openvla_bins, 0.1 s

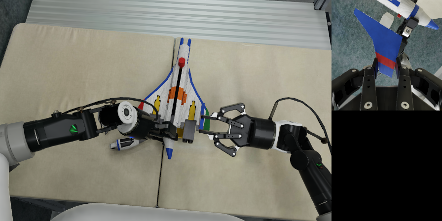R 97 35 785, -98 -16 7, -15 98 11, 34. L 7 76 879, 60 32 73, -79 13 60, 46. Camera 962, 0 -40 -92

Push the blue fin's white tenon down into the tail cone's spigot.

128 128 128 128 128 128 0 128 129 128 138 127 123 132
